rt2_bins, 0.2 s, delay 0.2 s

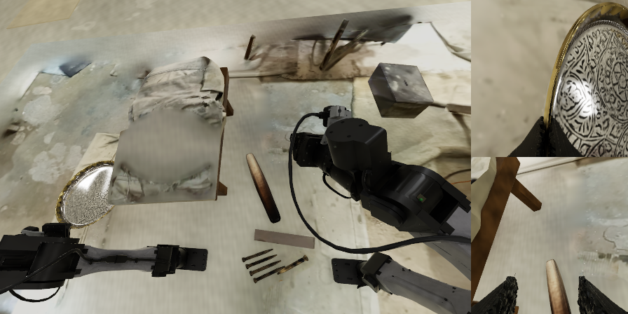R 301 -80 338, 76 37 -54, 15 -90 -40, 45. L 82 783 53, 52 44 -73, 84 -14 52, 5. Camera 47 15 765, 43 14 -89, 6 -99 -13

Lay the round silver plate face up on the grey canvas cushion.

0 128 128 128 128 128 128 133 128 129 132 131 127 127 255
